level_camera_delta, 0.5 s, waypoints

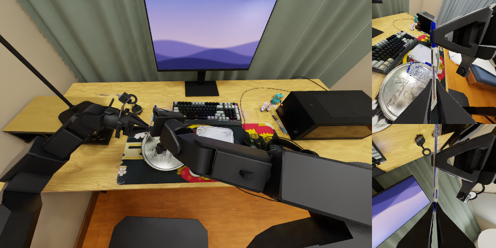R -99 331 292, -57 14 81, -74 -51 -44, 4. L -140 397 268, 92 38 -3, 12 -37 -92, 7. Base. Camera 594, 0 81 58, 100 0 0

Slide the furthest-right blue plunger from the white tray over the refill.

R501502500500500499514 L500500500500500500493
